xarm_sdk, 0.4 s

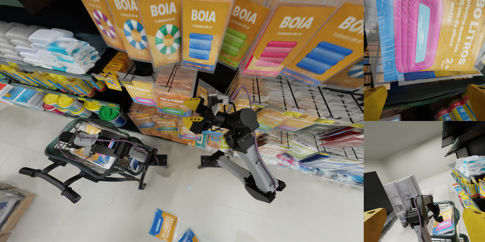R 111 -2 1386, 11 96 25, 94 -2 -35, 87. L 110 604 966, 29 30 -91, 3 94 33, 94. Camera -90 7 1731, 43 2 -90, 3 -100 -1
right.set_servo_cartesian([111.2, -1.6, 1386.1, -55.1, -64.5, -39.0])
right.set_gripper_position(786)
left.set_servo_cartesian([109.6, 603.9, 966.4, 160.2, 15.5, 172.8])
left.set_gripper_position(846)

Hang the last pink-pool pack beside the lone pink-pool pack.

right.set_servo_cartesian([132.0, -2.3, 1399.1, -50.5, -61.8, -48.8])
right.set_gripper_position(794)
left.set_servo_cartesian([108.9, 590.2, 959.8, 164.7, 16.3, 175.2])
left.set_gripper_position(847)
